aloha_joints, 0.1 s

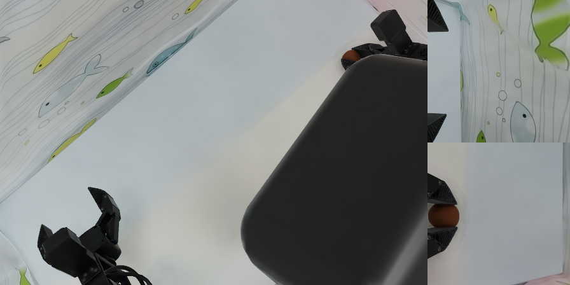R joints 44 -28 -2 -89 -32 8 0, 146 -415 33, 53 -5 -85, -9 -100 0, 31. L joints 30 11 0 -113 6 21 -5, 373 229 176, 80 -14 -58, -16 -99 1, 103. Camera 147 65 1111, 10 -11 -99, -75 -66 0
[0.524, 0.192, 0.000, -1.967, 0.111, 0.368, -0.089, 1.00, 0.767, -0.492, -0.032, -1.554, -0.561, 0.133, 0.001, 0.30]

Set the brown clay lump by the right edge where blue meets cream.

[0.524, 0.192, 0.000, -1.967, 0.111, 0.368, -0.089, 1.00, 0.743, -0.485, -0.022, -1.513, -0.552, 0.116, 0.013, 0.23]
